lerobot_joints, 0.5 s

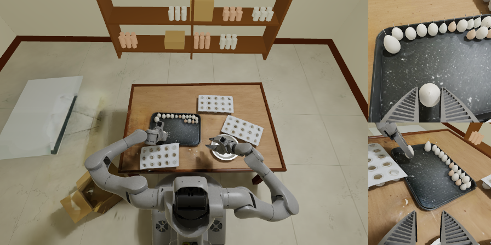R joints -72 -59 22 -149 37 -62 35, 418 -143 151, 48 53 -70, 83 -54 15, 43. L joints -9 70 72 -125 -120 38 56, 531 179 67, 49 -11 -86, -23 -97 0, 38. Camera -145 17 1382, 51 1 -86, -1 -100 -1
{"right_j1.pos": -71.7, "right_j2.pos": -58.7, "right_j3.pos": 22.3, "right_j4.pos": -149.3, "right_j5.pos": 37.0, "right_j6.pos": -62.0, "right_j7.pos": 35.3, "right_grip.pos": 36, "left_j1.pos": -8.6, "left_j2.pos": 69.9, "left_j3.pos": 72.2, "left_j4.pos": -125.3, "left_j5.pos": -120.4, "left_j6.pos": 38.3, "left_j7.pos": 56.3, "left_grip.pos": 32}

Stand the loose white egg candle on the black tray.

{"right_j1.pos": -56.0, "right_j2.pos": -67.2, "right_j3.pos": 8.6, "right_j4.pos": -147.8, "right_j5.pos": 41.2, "right_j6.pos": -64.0, "right_j7.pos": 32.2, "right_grip.pos": 37, "left_j1.pos": -6.5, "left_j2.pos": 69.3, "left_j3.pos": 73.3, "left_j4.pos": -123.5, "left_j5.pos": -116.3, "left_j6.pos": 37.3, "left_j7.pos": 53.6, "left_grip.pos": 27}
